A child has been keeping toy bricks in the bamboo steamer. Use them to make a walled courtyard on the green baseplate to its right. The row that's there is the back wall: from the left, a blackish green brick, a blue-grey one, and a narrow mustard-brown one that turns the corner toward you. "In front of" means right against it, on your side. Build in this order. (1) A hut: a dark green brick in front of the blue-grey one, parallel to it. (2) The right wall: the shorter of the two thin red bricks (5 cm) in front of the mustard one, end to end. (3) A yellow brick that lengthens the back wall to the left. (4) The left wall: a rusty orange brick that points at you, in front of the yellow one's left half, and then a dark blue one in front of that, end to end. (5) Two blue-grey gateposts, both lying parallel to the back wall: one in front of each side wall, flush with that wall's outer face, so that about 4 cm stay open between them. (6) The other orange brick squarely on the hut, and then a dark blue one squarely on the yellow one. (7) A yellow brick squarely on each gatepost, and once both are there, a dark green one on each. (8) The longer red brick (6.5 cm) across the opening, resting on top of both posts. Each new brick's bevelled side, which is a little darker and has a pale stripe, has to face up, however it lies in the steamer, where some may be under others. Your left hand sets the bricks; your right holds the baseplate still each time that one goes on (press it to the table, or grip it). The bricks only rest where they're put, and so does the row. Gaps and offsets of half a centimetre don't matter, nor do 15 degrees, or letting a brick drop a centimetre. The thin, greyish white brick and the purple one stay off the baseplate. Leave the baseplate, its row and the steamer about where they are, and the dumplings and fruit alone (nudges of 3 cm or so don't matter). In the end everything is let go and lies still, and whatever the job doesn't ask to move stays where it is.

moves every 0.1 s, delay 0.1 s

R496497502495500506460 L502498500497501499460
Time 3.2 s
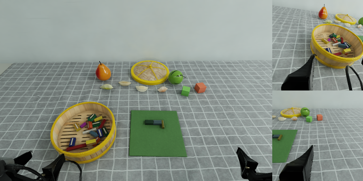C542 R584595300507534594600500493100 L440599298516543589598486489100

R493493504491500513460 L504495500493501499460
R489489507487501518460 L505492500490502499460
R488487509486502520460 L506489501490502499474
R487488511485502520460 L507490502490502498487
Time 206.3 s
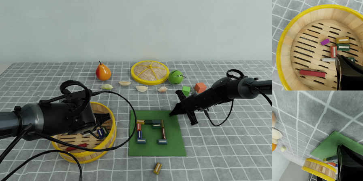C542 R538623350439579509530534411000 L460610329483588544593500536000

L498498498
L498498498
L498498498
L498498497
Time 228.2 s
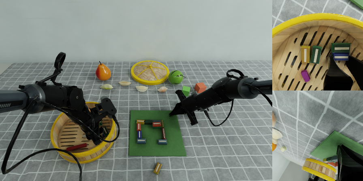C542 R538623350439579509530534411000 L468621326514599508548500413030

R501502499 L500499500500500500495
R501502499 L500499500500500500495
L500499500500500500505
hold
R500502499
hold
R500502499
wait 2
R501501499 L501486500500498500500
L502472501500495500500
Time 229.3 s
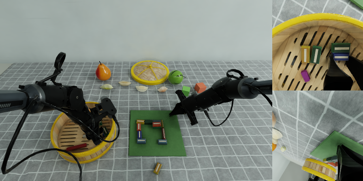C542 R538623350439579509530534411000 L468620326514599508549500413031

R501502499 L506461503499488500500
R501502499 L508457504499481501500
L518463507498477502500
L525470510498475502500
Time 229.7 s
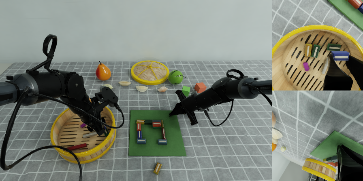C542 R538623350439579509530534411000 L471608327513599509559499420031

R500502499 L533482513499474502500
R500502499 L536493515498474502500
L524501511498481502500
R501502499 L524504511499481502500
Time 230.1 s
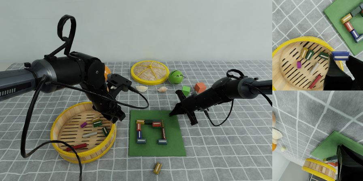C542 R538623350439579509530534411000 L482601331510599511579499438031

R501501499 L528506513499480502500
L523506511499484502500
R501502499 L525509512500483501500
L527513514500480501500
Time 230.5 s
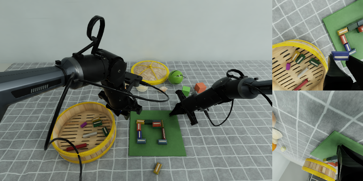C542 R538623350439579509530534411000 L491601334507599512589499454031

R500502499 L522511512500484501500
R500502499 L519517510500484501500
R500502499 L516520509500485502500
R501502499 L516521509501484502500
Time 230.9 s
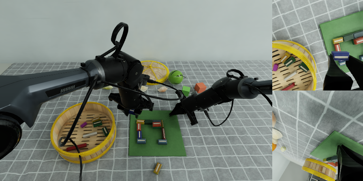C542 R538623350439579509530534411000 L499605337505599513596499471031

R501502499 L511517508501489501500
R501502499 L507515507501491501500
L506514507502492501500
L507514507502492500500
